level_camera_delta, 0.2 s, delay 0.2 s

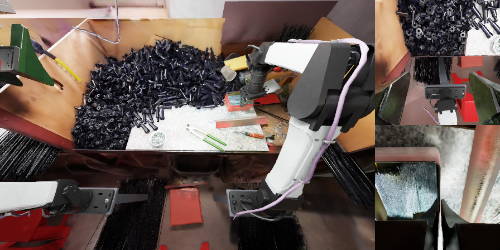R 277 453 392, 24 97 -1, 10 -3 -99, 2. L -407 196 257, 3 89 46, 100 -2 -3, 87. Camera 505, -1 86 52, 100 1 0

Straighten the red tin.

R500500499499500500522 L500500500
